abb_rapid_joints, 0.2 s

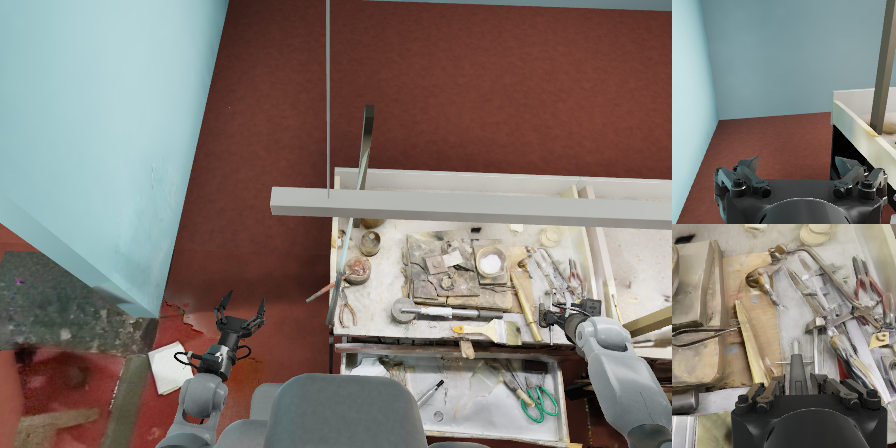R joints -22 -4 -43 82 92 -29 -7, 432 -637 35, 46 -4 -89, -9 -100 0, 30. L joints 98 -73 -34 -129 -12 18 2, 417 210 142, 95 -16 -28, -17 -98 -1, 89. Camera 41 -25 1294, 46 0 -89, 3 -100 1
T_ROB_R: MoveAbsJ [-21.8,-4.0,-43.1,81.9,91.9,-29.1,-6.6], vmax, fine, tool0;
T_ROB_R: g_MoveTo 30.4;
T_ROB_L: MoveAbsJ [97.6,-73.0,-34.0,-129.0,-11.8,18.3,2.4], vmax, fine, tool0;
T_ROB_L: g_MoveTo 89.4;

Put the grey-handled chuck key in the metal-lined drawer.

T_ROB_R: MoveAbsJ [-22.2,-0.7,-43.4,78.9,91.3,-28.4,-6.4], vmax, fine, tool0;
T_ROB_R: g_MoveTo 29.6;
